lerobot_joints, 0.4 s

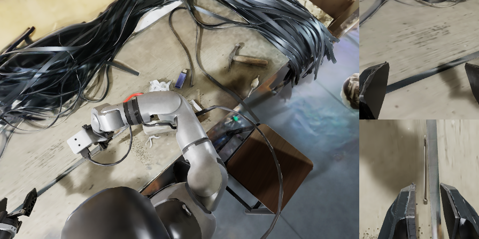R joints -87 -30 69 9 47 53 39, 294 41 51, 1 46 -89, 100 -2 0, 24. L joints -19 51 32 -24 6 81 -74, 290 276 116, 71 -33 -62, -36 -93 9, 80. Camera 49 -93 711, 22 -18 -96, -63 -77 0
{"right_j1.pos": -87.1, "right_j2.pos": -30.1, "right_j3.pos": 69.4, "right_j4.pos": 9.1, "right_j5.pos": 47.4, "right_j6.pos": 53.1, "right_j7.pos": 38.6, "right_grip.pos": 30, "left_j1.pos": -19.1, "left_j2.pos": 51.2, "left_j3.pos": 31.8, "left_j4.pos": -23.7, "left_j5.pos": 5.5, "left_j6.pos": 80.6, "left_j7.pos": -74.2, "left_grip.pos": 100}

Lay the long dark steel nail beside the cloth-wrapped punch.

{"right_j1.pos": -84.3, "right_j2.pos": -29.8, "right_j3.pos": 70.3, "right_j4.pos": 8.6, "right_j5.pos": 46.7, "right_j6.pos": 51.7, "right_j7.pos": 36.5, "right_grip.pos": 31, "left_j1.pos": -19.1, "left_j2.pos": 51.2, "left_j3.pos": 31.8, "left_j4.pos": -23.7, "left_j5.pos": 5.5, "left_j6.pos": 80.6, "left_j7.pos": -74.2, "left_grip.pos": 100}
